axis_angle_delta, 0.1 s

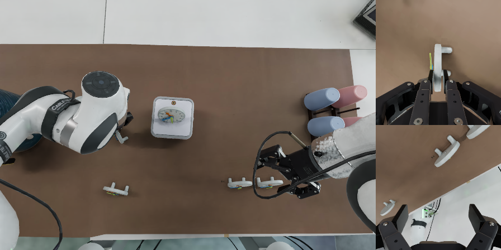R 384 -225 242, -38 39 -84, -72 -70 0, 87. L 541 269 85, -18 26 -95, 52 -80 -32, 18. Camera 467 7 765, 14 -1 -99, 0 -100 1

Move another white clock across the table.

right position: 0.0 0.0 0.0; rotation: -0.49 -0.31 -0.81 0.1; gripper: 8.7
left position: 0.0 0.0 0.3; rotation: 0.33 0.07 -0.94 0.1; gripper: 0.0
